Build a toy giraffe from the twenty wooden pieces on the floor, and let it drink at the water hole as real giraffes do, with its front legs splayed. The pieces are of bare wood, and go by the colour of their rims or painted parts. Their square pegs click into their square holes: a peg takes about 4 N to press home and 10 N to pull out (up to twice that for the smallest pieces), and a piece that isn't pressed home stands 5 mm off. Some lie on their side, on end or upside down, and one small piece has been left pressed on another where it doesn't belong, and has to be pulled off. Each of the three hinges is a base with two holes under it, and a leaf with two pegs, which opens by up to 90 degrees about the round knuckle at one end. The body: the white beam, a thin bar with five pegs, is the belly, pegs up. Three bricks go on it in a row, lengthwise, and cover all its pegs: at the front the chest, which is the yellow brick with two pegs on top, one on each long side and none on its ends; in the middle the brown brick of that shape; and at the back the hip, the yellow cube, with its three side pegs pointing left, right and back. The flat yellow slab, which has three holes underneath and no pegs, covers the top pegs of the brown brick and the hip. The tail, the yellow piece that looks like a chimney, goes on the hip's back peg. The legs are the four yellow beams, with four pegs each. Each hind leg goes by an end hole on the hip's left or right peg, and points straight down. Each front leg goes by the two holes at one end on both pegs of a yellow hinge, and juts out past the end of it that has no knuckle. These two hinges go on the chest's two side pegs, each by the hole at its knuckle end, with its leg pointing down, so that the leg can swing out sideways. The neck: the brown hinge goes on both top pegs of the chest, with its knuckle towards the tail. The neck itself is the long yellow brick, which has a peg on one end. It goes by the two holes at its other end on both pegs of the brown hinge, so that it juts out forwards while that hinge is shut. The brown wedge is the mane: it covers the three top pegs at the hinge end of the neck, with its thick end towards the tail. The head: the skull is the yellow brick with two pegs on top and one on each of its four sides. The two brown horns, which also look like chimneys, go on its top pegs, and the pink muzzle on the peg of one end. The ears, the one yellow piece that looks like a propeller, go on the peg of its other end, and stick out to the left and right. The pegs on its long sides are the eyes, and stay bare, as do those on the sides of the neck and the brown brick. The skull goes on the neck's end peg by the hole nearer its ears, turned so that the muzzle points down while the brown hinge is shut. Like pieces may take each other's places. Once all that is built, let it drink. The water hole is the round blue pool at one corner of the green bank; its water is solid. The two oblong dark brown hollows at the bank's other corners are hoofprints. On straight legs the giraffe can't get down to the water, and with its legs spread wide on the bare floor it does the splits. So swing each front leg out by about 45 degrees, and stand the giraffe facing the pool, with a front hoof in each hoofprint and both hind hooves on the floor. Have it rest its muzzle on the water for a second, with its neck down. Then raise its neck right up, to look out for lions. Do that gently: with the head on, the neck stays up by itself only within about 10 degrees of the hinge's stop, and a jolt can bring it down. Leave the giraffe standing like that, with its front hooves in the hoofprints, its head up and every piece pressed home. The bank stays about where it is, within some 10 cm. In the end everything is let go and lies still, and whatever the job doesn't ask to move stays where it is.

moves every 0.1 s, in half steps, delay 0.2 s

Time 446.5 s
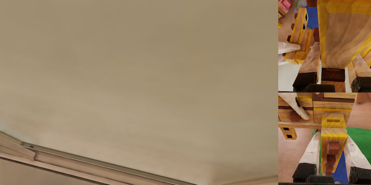C562 R508688337598518494491516402031 L524685345498598479600500490031

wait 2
R500502500
R502504502
R502502500
hold
R502500500
R504500499
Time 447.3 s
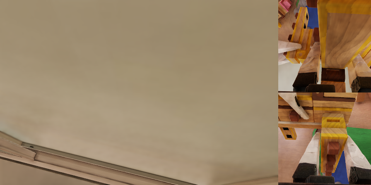C562 R508689337598518494491516402031 L524685345498598479600500490031

R504500499
R504500499
R504500499
R504500501
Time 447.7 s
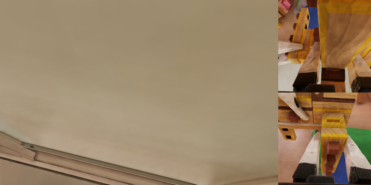C562 R509689337598518494491515402031 L524685345498598479600500490031

R508500500
R510500500
R508500500
hold
